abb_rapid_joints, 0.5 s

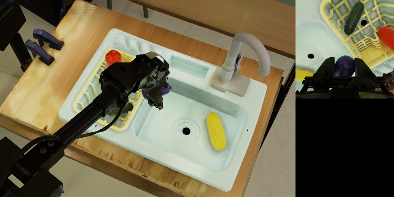R joints -12 9 0 8 64 18, 380 -59 130, 24 5 -97, 52 83 17, 34. Camera 44 -220 830, 41 20 -89, 43 -90 0
MoveAbsJ [-11.6,9.4,0.1,8.1,64.3,17.5], vmax, fine, tool0;
g_MoveTo 33.8;

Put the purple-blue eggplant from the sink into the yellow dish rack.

MoveAbsJ [4.3,5.9,11.0,2.9,55.5,27.6], vmax, fine, tool0;
g_MoveTo 0.0;
